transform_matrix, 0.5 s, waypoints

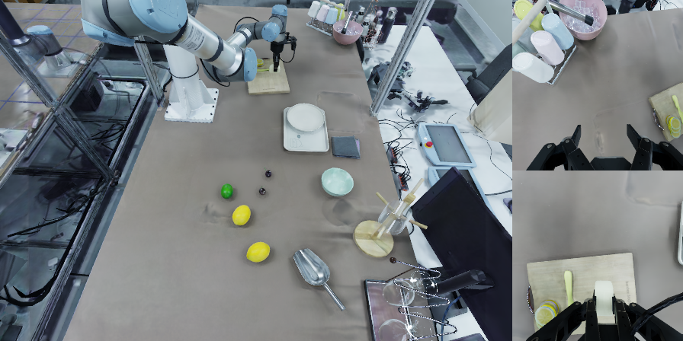R 447 222 100, -1 0 -100, 4 -100 0, 28. L 522 754 227, 8 -13 -99, -22 -97 11, 88. Camera 420 -1130 1005, -4 57 -82, 100 6 0
right matrix: 0.999 0.041 -0.007 0.447 0.041 -0.999 0.000 0.222 -0.007 0.000 -1.000 0.100; gripper: 0.028
left matrix: 0.972 -0.221 0.079 0.522 -0.210 -0.969 -0.130 0.754 0.106 0.110 -0.988 0.227; gripper: 0.088

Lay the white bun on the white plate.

right matrix: 1.000 0.030 -0.005 0.551 0.030 -1.000 0.005 0.050 -0.005 -0.005 -1.000 0.087; gripper: 0.029
